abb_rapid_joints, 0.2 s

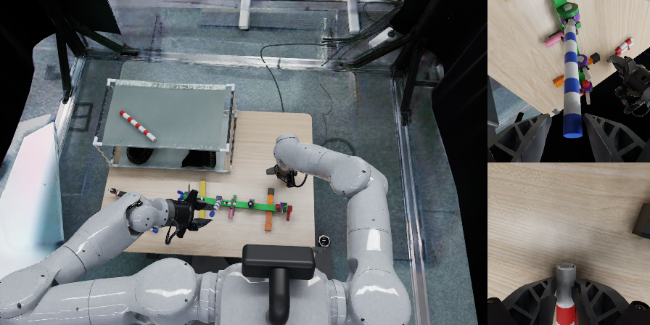R joints -9 -85 -49 -56 -22 -35 30, 470 -81 13, 4 -6 -100, -18 98 -7, 16. L joints 17 9 17 -128 176 17 32, 250 170 207, 19 -69 -70, 82 -29 50, 30. Camera -23 53 1304, 38 2 -92, 5 -100 0
T_ROB_R: MoveAbsJ [-8.7,-85.3,-49.0,-56.5,-22.4,-35.1,30.2], vmax, fine, tool0;
T_ROB_R: g_MoveTo 15.7;
T_ROB_L: MoveAbsJ [17.4,9.1,16.6,-128.3,175.9,17.2,32.4], vmax, fine, tool0;
T_ROB_L: g_MoveTo 30.1;

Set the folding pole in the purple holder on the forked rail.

T_ROB_R: MoveAbsJ [-4.4,-83.3,-48.4,-62.1,-20.8,-35.0,32.3], vmax, fine, tool0;
T_ROB_R: g_MoveTo 2.2;
T_ROB_L: g_MoveTo 30.5;
